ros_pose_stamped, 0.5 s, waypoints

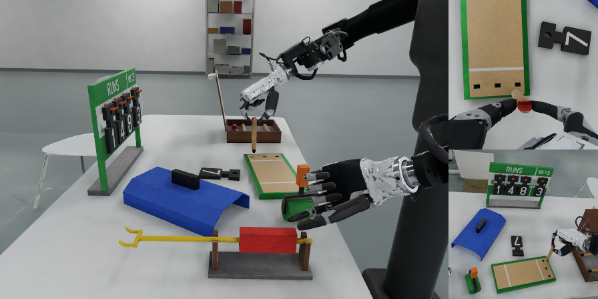R 436 -83 112, 6 36 -93, 98 16 13, 12, tips -1 110 196, -2 156 203, -11 117 143, -31 122 144, -48 130 145. L 355 354 83, 80 32 -52, 9 -90 -42, 66, tips 26 87 198, 27 177 208, 31 119 145, 49 121 142, 66 128 140. Camera 427 808 370, 10 -93 -36, -99 -11 1
right_pose: {position: {x: 0.4361, y: -0.0828, z: 0.1123}, orientation: {x: -0.628, y: -0.756, z: -0.161, w: 0.093}}
right_gripper: {position: 0.0116}
right_thumb: {thumb_x: -0.0006, thumb_y: 0.1096, thumb_z: 0.1955}
right_index: {index_x: -0.0018, index_y: 0.1557, index_z: 0.2028}
right_middle: {middle_x: -0.0110, middle_y: 0.1171, middle_z: 0.1433}
right_ring: {ring_x: -0.0306, ring_y: 0.1220, ring_z: 0.1444}
right_little: {little_x: -0.0479, little_y: 0.1296, little_z: 0.1446}
left_pose: {position: {x: 0.3547, y: 0.3541, z: 0.0829}, orientation: {x: -0.869, y: 0.059, z: -0.443, w: 0.214}}
left_gripper: {position: 0.0655}
left_thumb: {thumb_x: 0.0256, thumb_y: 0.0866, thumb_z: 0.1978}
left_index: {index_x: 0.0273, index_y: 0.1772, index_z: 0.2082}
left_middle: {middle_x: 0.0312, middle_y: 0.1189, middle_z: 0.1455}
left_ring: {ring_x: 0.0495, ring_y: 0.1210, ring_z: 0.1420}
left_little: {little_x: 0.0662, little_y: 0.1282, little_z: 0.1398}

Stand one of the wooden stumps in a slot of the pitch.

right_pose: {position: {x: 0.4368, y: -0.0706, z: 0.1083}, orientation: {x: -0.635, y: -0.748, z: -0.175, w: 0.080}}
right_gripper: {position: 0.0017}
right_thumb: {thumb_x: -0.0006, thumb_y: 0.1092, thumb_z: 0.1956}
right_index: {index_x: -0.0018, index_y: 0.1559, index_z: 0.2029}
right_ring: {ring_x: -0.0305, ring_y: 0.1220, ring_z: 0.1443}
left_pose: {position: {x: 0.3553, y: 0.3548, z: 0.0828}, orientation: {x: -0.869, y: 0.059, z: -0.442, w: 0.214}}
left_gripper: {position: 0.0715}
left_thumb: {thumb_x: 0.0256, thumb_y: 0.0871, thumb_z: 0.1979}
left_index: {index_x: 0.0274, index_y: 0.1767, index_z: 0.2082}
